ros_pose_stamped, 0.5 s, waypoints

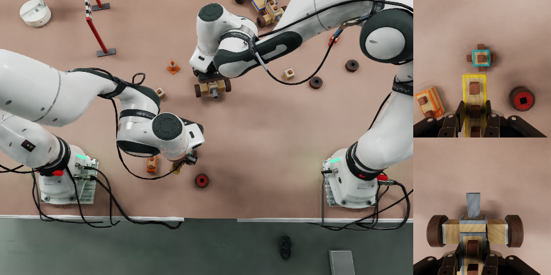R 312 -10 93, -6 -2 -100, -21 98 -1, 32. L -11 101 106, 0 0 -100, -34 -94 -1, 31. Camera -264 -1 1123, 31 1 -95, 1 -100 0
right_pose: {position: {x: 0.3124, y: -0.0096, z: 0.0931}, orientation: {x: 0.108, y: -0.994, z: 0.008, w: 0.030}}
right_gripper: {position: 0.0318}
left_pose: {position: {x: -0.0105, y: 0.1013, z: 0.1055}, orientation: {x: -0.985, y: 0.173, z: -0.002, w: 0.003}}
left_gripper: {position: 0.0310}

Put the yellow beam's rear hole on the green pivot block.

right_pose: {position: {x: 0.3195, y: 0.0021, z: 0.0815}, orientation: {x: 0.116, y: -0.993, z: 0.004, w: 0.023}}
right_gripper: {position: 0.0000}
left_pose: {position: {x: -0.0099, y: 0.0901, z: 0.1008}, orientation: {x: -0.987, y: 0.159, z: 0.005, w: -0.009}}
left_gripper: {position: 0.0001}
